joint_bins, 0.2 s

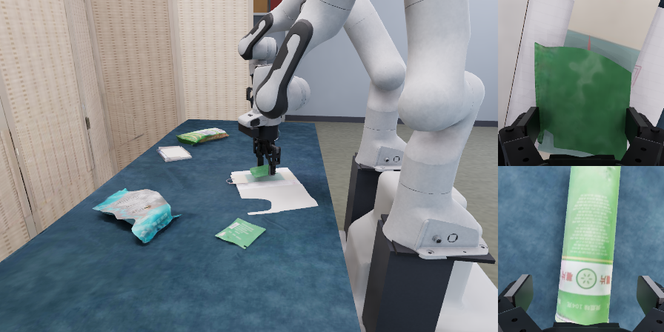R joints -11 35 -33 -98 25 108 140, 473 -600 123, -15 28 -95, 86 50 1, 85. L joints -39 16 3 -141 -4 156 -113, 395 -28 42, -1 -1 -100, 59 -81 0, 68. Camera 296 1005 469, 14 -92 -38, -99 -15 0

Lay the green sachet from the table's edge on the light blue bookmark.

124 134 128 137 128 124 131 254 128 130 128 129 127 129 129 152
